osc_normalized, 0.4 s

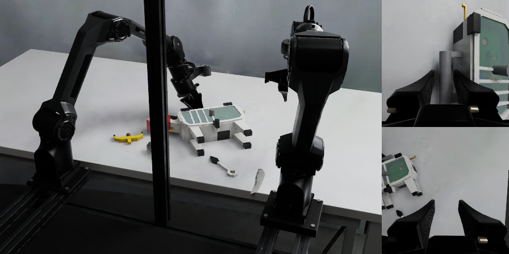R 247 -263 183, 47 6 -88, 13 -99 0, 44. L 383 29 29, -6 -51 -86, -80 -50 35, 34. Camera -943 -322 740, 84 24 -49, 27 -96 0

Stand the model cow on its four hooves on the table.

[0.000, 0.000, 0.000, 0.000, 0.000, 0.000, 0.14, -0.001, -0.005, 0.015, 0.004, -0.016, -0.003, 1.00]
